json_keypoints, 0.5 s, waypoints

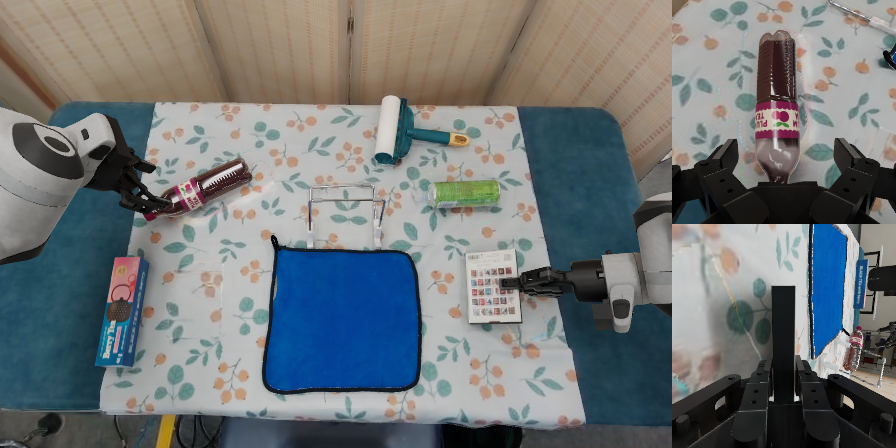R 433 -349 50, 6 86 -51, 5 51 86, 17. L 607 345 121, 21 -43 -88, -87 -49 3, 85. Camera 215 -20 853, 39 1 -92, 1 -100 -1
{"right": {"points": [425.3, -452.2, 111.4, 432.1, -358.4, 34.6, 433.8, -339.8, 66.3]}, "left": {"points": [582.4, 395.8, 226.3, 561.6, 319.0, 122.3, 653.1, 370.4, 119.1]}}

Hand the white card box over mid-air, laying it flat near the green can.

{"right": {"points": [427.7, -454.9, 108.7, 433.7, -356.2, 40.0, 434.3, -346.2, 57.3]}, "left": {"points": [585.8, 398.0, 218.3, 568.5, 322.5, 112.7, 659.1, 375.3, 112.3]}}
